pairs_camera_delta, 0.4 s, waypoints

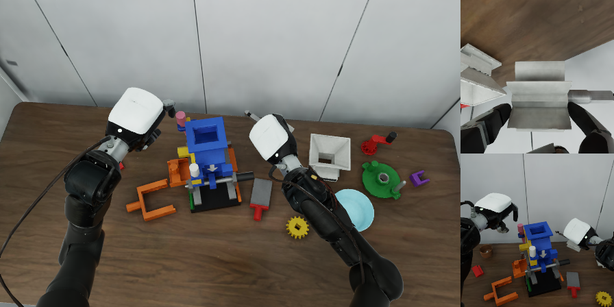R 118 -44 985, 41 -20 89, -76 -61 21, 62, tips -11 115 183, -8 196 178, -16 123 108, -30 128 112, -51 130 118. L -147 -67 836, 23 19 95, 62 -78 1, 36, tips 48 133 169, 45 188 164, 39 129 100, 54 131 101, 76 130 103. Camera 1005, 0 -44 -90

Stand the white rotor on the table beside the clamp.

R: position x=-6 y=+27 z=-155 rotation rx=+10.2 ry=-16.1 rz=-9.8 grip=-46 thumb thumb_x=+0 thumb_y=+0 thumb_z=+0 index index_x=+0 index_y=-1 index_z=+0 middle middle_x=+0 middle_y=+0 middle_z=+0 | L: position x=-42 y=+58 z=-19 rotation rx=-14.6 ry=+20.9 rz=+4.8 grip=-4 thumb thumb_x=+0 thumb_y=+0 thumb_z=+0
